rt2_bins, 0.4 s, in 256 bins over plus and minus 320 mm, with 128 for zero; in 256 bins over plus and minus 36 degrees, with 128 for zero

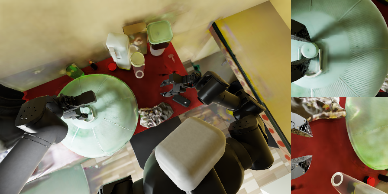R 361 -109 112, 24 57 -79, 92 -39 0, 43. L 395 332 232, 0 -3 -100, -100 6 0, 37. Camera 207 68 958, 18 -8 -98, -40 -92 0

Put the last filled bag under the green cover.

0 128 128 128 128 128 128 135 128 128 119 126 128 128 255
